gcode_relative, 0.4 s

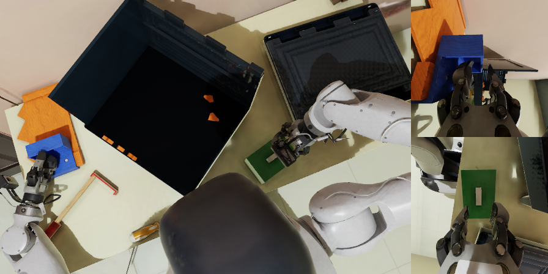R 197 -286 118, -6 52 -85, 99 10 -1, 50. L 541 340 88, 77 -63 -4, 6 0 100, 28. Camera 169 -7 1166, 16 -10 -98, -51 -86 0

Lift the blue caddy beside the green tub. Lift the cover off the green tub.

T1 G91 G1 X-2.7 Y14.2 Z-24.0 A0.2 B0.2 C0.1 S45.7
T2 G91 G1 X20.6 Y-17.4 Z-0.8 A0.0 B0.0 C0.0 S24.1
